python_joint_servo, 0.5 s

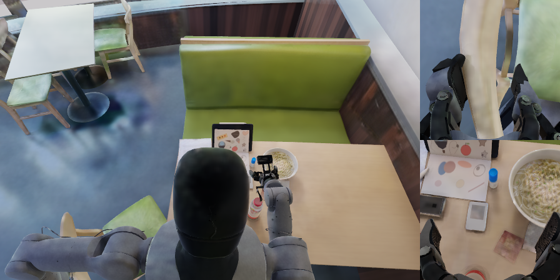R joints -89 -80 94 -126 -77 -4 63, 458 -249 211, 81 11 -58, 14 -99 0, 121. L joints 105 -6 -12 -74 -38 -19 33, 22 687 -8, 42 32 -85, 64 -76 3, 52. Camera -103 -23 1275, 57 4 -82, 5 -100 -1
right.servo_j([-1.557, -1.392, 1.636, -2.193, -1.347, -0.068, 1.099])
right.gripper.move(0.121)
left.servo_j([1.825, -0.102, -0.212, -1.291, -0.669, -0.331, 0.578])
left.gripper.move(0.052)

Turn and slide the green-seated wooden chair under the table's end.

left.servo_j([1.795, -0.098, -0.233, -1.314, -0.658, -0.315, 0.564])
